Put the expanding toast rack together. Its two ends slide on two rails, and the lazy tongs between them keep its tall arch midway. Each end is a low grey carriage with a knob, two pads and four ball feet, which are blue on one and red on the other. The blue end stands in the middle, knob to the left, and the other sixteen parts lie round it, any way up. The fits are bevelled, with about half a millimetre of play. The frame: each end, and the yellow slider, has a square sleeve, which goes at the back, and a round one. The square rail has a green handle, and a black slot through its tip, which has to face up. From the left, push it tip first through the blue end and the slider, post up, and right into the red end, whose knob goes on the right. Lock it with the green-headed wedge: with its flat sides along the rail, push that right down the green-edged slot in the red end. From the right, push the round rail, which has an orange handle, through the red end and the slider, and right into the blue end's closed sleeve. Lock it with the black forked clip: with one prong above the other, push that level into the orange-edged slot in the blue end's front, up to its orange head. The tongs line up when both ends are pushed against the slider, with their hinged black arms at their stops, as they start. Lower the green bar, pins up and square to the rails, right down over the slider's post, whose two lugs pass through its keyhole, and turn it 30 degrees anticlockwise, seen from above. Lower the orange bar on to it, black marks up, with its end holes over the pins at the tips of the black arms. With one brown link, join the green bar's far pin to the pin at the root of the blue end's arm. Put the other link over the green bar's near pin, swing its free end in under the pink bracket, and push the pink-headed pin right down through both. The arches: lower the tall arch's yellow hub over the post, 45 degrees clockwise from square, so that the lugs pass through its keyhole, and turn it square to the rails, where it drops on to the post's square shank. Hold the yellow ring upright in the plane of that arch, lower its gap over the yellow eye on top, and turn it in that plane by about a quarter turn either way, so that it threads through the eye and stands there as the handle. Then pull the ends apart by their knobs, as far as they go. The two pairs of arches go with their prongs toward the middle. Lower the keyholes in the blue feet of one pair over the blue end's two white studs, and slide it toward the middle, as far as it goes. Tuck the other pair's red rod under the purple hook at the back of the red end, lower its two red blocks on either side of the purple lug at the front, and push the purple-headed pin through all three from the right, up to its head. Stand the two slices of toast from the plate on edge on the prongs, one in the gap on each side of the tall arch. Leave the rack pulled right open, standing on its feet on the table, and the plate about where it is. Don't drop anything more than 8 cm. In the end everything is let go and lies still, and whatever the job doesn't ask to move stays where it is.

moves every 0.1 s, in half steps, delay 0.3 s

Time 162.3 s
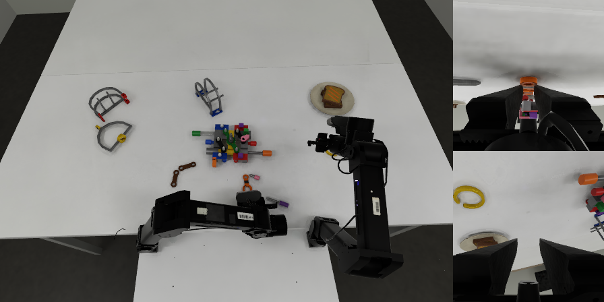C561 R576688364481575563403478497029 L515725329493564577400501491015

L500462500
L498450500
L496446500
L496468500
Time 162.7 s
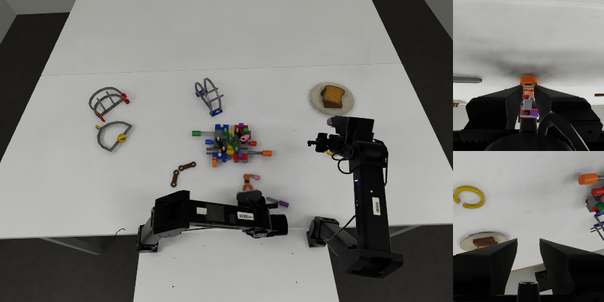C561 R576688364481575563403478497029 L516720329494564577400501491015

L496488500
hold
hold
hold
